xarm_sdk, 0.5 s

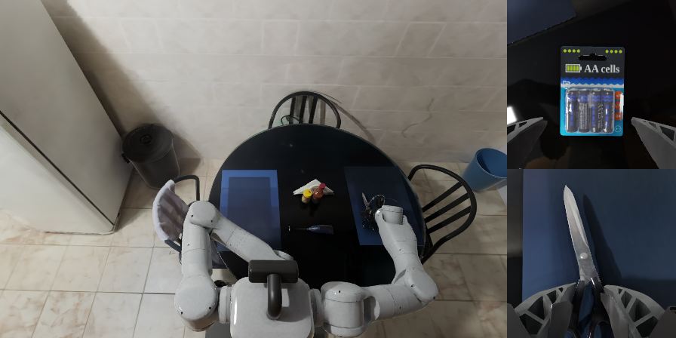R 483 -516 33, 49 -7 -87, -14 -99 0, 29. L 183 -50 68, 16 -6 -99, -36 -93 0, 79. Camera -139 45 1331, 56 1 -83, 2 -100 0
right.set_servo_cartesian([482.9, -516.2, 33.0, -179.8, -29.8, -8.2])
right.set_gripper_position(309)
left.set_servo_cartesian([182.7, -50.2, 68.0, -179.9, -9.9, -20.9])
left.set_gripper_position(850)

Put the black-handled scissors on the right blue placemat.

right.set_servo_cartesian([486.2, -521.9, 33.3, -180.2, -30.0, -8.5])
right.set_gripper_position(0)
left.set_servo_cartesian([181.6, -52.7, 64.3, -179.6, -9.9, -21.0])
